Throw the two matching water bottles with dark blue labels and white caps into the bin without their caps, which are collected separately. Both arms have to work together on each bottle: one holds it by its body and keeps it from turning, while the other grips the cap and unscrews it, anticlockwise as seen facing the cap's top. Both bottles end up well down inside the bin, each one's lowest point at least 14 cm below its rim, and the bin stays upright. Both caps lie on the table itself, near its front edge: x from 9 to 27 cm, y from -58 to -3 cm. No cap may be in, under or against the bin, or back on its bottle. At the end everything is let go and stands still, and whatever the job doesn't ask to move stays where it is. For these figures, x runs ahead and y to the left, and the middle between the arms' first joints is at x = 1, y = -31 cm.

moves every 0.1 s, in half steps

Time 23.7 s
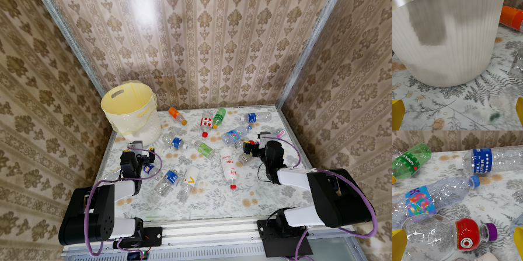C551 R576680372489540591599507509094 L423680360486536592599508512095

L506496502494494494493
L514490505491488489493
L526482508483478479500
L525464514482468475500
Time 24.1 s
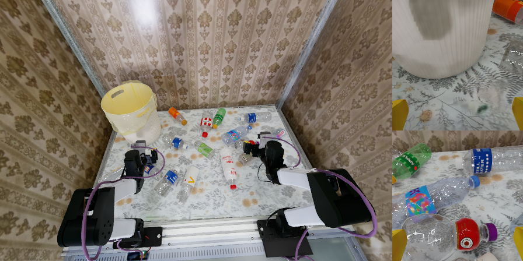C551 R576681372489540591599507509094 L428681360487544589599503513088

L525462514478460471500
L524480505472456468500
L526498498466454468500
L528506496462452470500
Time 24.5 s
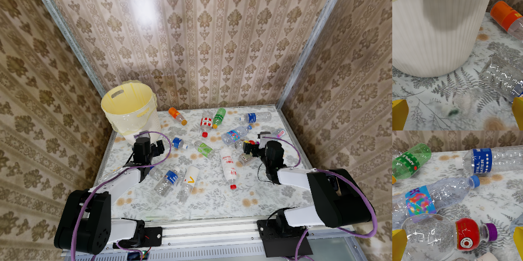C551 R576680372489540591599507509094 L437675364484555582596489527088

L534516498460452471500
L536524496458452473500
L539526492458450473500
L541522492459450475500
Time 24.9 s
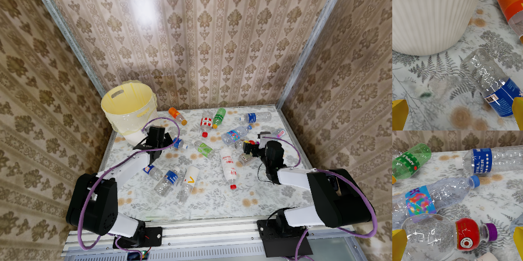C551 R576681372489540591599507509094 L448676368482571568587480545088

L541518492461450476500
L541518490461452478500
L539516488459452477500
L539516486459454477500
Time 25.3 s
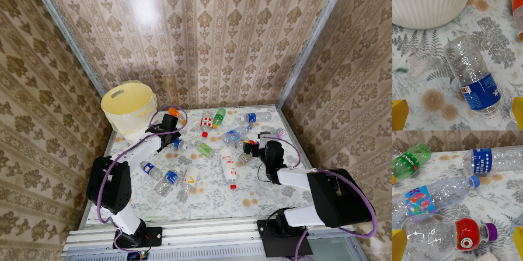C551 R576681372489540591599507509094 L458676372482583552573476564088

L539516484457458475500
L535518480457462477500
L524518475463470484500
L518518473465474486500
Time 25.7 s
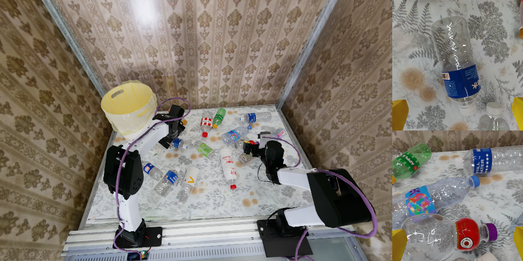C551 R576681372489540591599507509094 L465676375487591539558476578088

L516516473469478488500
L515512479471480490500
L511512481472482492500
L505512478474486496500
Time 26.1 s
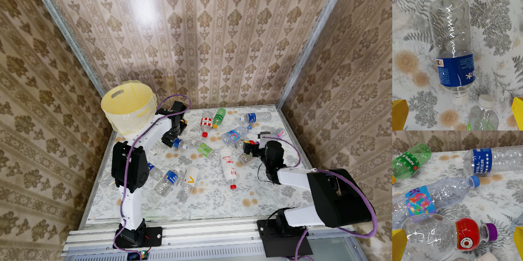C551 R576681372489540591599507509094 L469676376492595530550478584088

L501512478476486497500
L501512482476486495500
L503512486476486495500
L501512484478488497500
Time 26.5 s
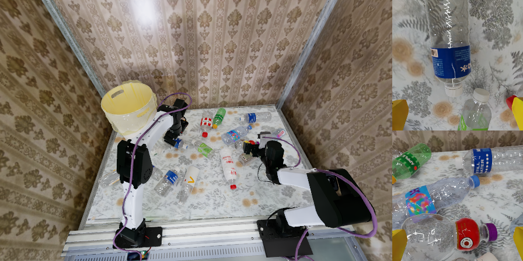C551 R576681372489540591599507509094 L472676377496597525545479587088

L493514480480492501500
L486512475482494503500
L485510479484494505500
L483510481486494505500
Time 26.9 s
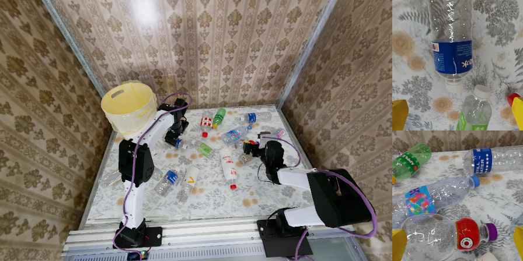C551 R576681372489540591599507509094 L473676376497598522543482588088

L483510483488494505500
L485510483490496505500
L489508487492498505500
L495504492
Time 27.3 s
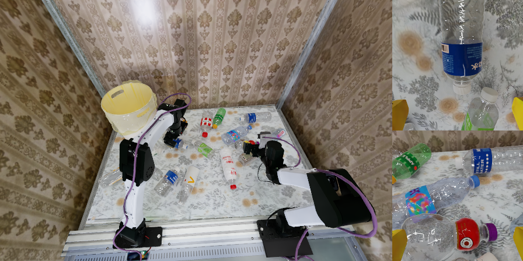C551 R576681372489540591599507509094 L471678374495598517542487590088

L496500496
hold
L498498502
L498496504
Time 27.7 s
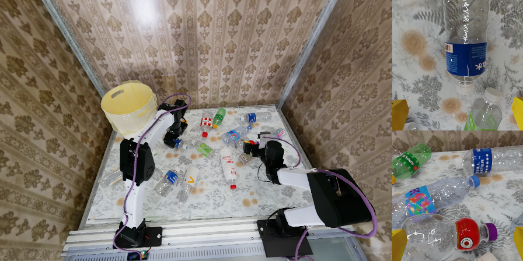C551 R576681372489540591599507509094 L471678373495599516542488590088

L500498504
L500498504
hold
hold
hold
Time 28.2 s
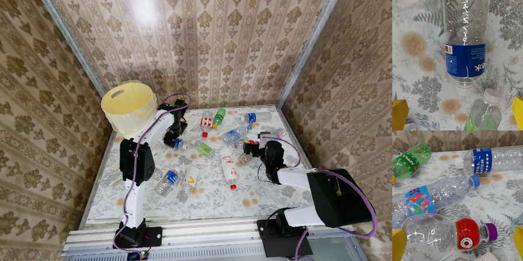C551 R576681372489540591599507509094 L471678374494599516542488590088

hold
hold
R490490493496496506478 L493522518498502500500
R481478487491492513478 L484546535494504500500
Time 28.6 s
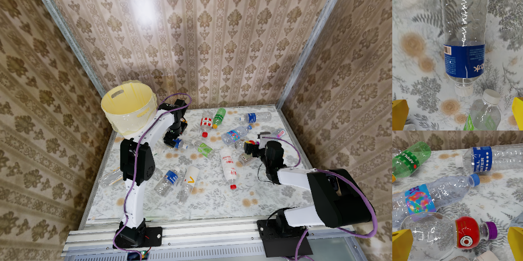C551 R576681371489542590599507509079 L471679375494599516542488590088

R471466480489490519488 L484574539492504500500
R465450482490488525500 L482590533494504500500
R461448486488486529500 L490592527498506498500
R467460490491488523500 L501564520502506496500
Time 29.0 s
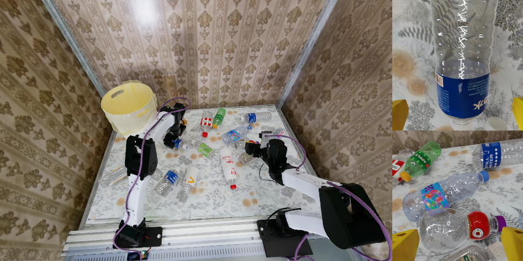C551 R573676368482545587598516512073 L467690379492599512541492591088

R459458483486486529500 L501570518502506496500
R451452475482484535500 L499580516500506496500
R442434470481480541500 L495582512500506496500
R436426466481478543500 L495578510498504496500
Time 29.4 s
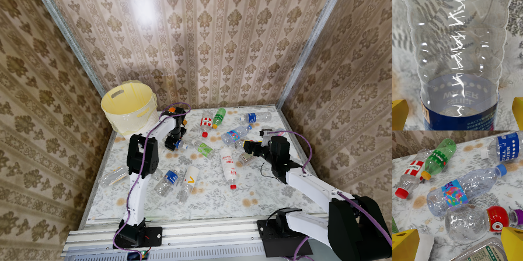C551 R568671365470548582594531516073 L467700381492599513542492590088

R432432462477476545500 L500550508500504496500
R430440458473476544500 L503528508502504494500
R431440456471476544500 L504518502500506496500
R431436454473476544500 L502518496498504496500
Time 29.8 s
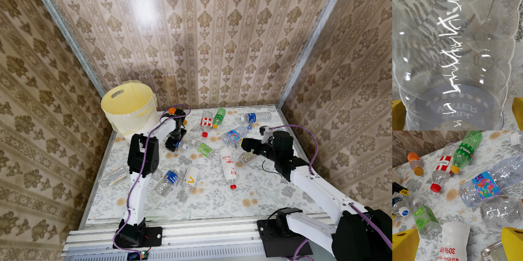C551 R559664360453549573584551519073 L467703383492599514542490590088

R433432454475476547500 L502518494498504496460
R433428454477476547500 L500518494498504496460
R433426454477476547500 L502514496498504496460
R433422454477474547500 L502510494498504498460
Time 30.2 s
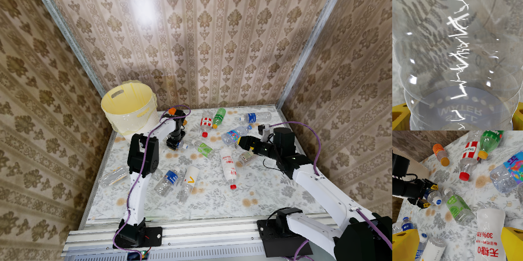C551 R551657354437547563570569519073 L467704383493599514543490590059

R437424456477476545500 L507482488492502494460
R438428458477478545500 L513452485491502489460
R450440467482482535500 L515446489491502487490
R455450477482488531500 L521424487491502485490
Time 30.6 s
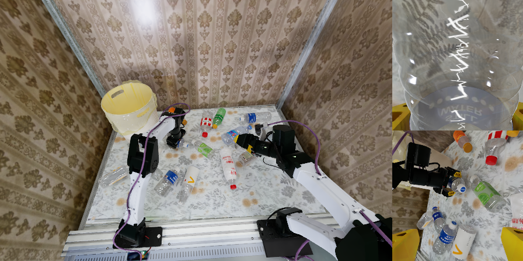C551 R543652350425541553556582515073 L468700383497599513543490590059

R457454485482492529500 L523412479491500483490
R454458491480494529500 L526406474489500481490
R454466505480500527500 L536406466493500480490
R453472517480504525500 L546402465497500476490
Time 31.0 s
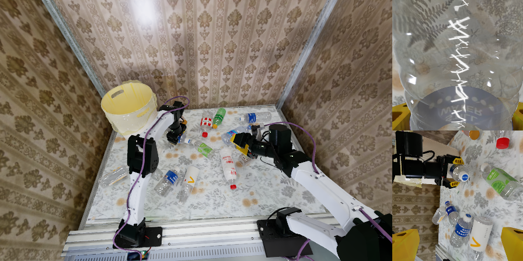C551 R537652348421539547547588504073 L472690382505599510543489589059

R454474523482506525500 L552402461502498474490
R458472529483510523500 L566384464512498471490
R460472536485514523500 L582372467518498467490
R460472538485516523500 L586376463520498467490
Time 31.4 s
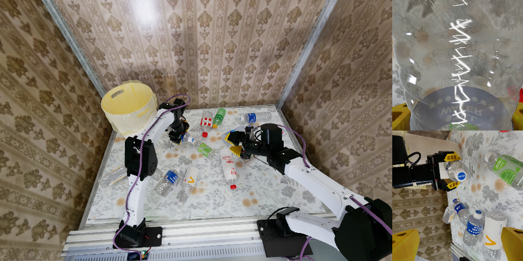C551 R531654349419539544539592489073 L480681377515598511542483589059

R462474538485516521500 L588396467518496467490
R466472538487516521500 L582418473516494469490
R468468536491514519500 L575428481516494471490
R472468532493512518500 L567430486516494473490
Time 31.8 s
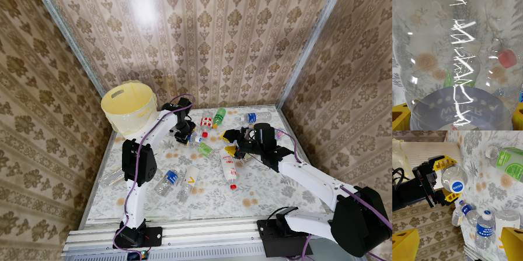C551 R526656352419539544531592477073 L490675372525596514540476589059

R476466529499510514500 L553430491515494477490
R480466525501508512500 L545430493515496477490
R481466523503508510500 L541432492515496479490
R483468521503506510500 L539434490515496481490
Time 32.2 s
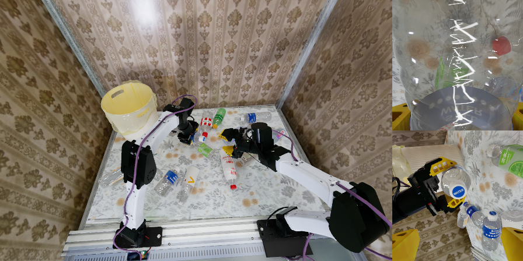C551 R524656353419538545528592471073 L494673372529594517537472589059

R483470521503506510500 L539434492515498483490
R483470521503504508500 L537436492515498483490
R483470521503504508500 L535436492513498483490
R483470519503504508500 L533436492513498483490
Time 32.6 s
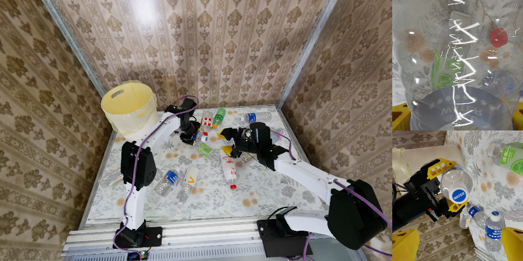C551 R523656354419538545526591469073 L498672371532593518536470588059

R485468519505504508500 L531436492513498483490
R487468517508504506500 L526438494513498485490
R487468517508502506500 L522440495513498485490
R489468515508502506500 L518442495513498487490
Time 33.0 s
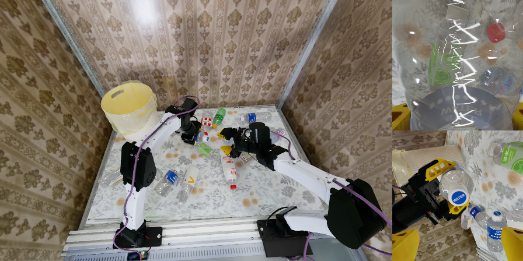C551 R523656354419538545524591467073 L499671371533592519536469588059

R489468515508502504500 L518444495511500487490
R491472513508502504500 L518442495511500487490
R494484508506502502500 L518442495511500487490
R498496504 L516446497511500489490
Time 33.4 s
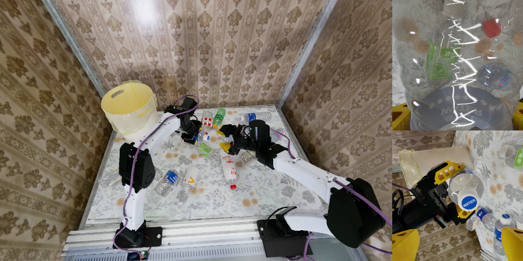C551 R521652356419534547522593471073 L500667370536591522534466587059

L510462499508500493490
L506484502
L502502504
L500506504
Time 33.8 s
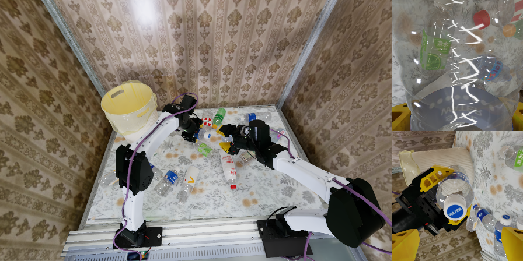C551 R521652356419534548522593471073 L501663370538589524533462586059

L500506504
L500506504
L500506504
L500506504
L500506504
L500506504
L500506504
L500506502
R480504507 L500506502
R461506514 L500506502
R444512525 L500506502
R442510532 L500506502
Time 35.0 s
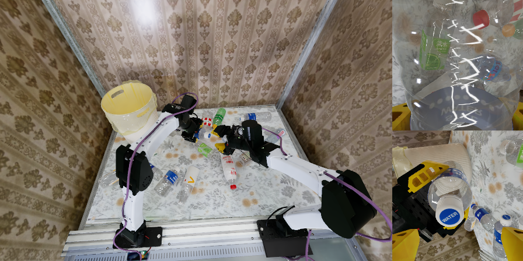C551 R515656357419537545524592469072 L501663370538589524533462586059

R462500530504504504500 L500506502
R474496526506504504500 L500504502
R478492527506504504500
R479490523506502504500
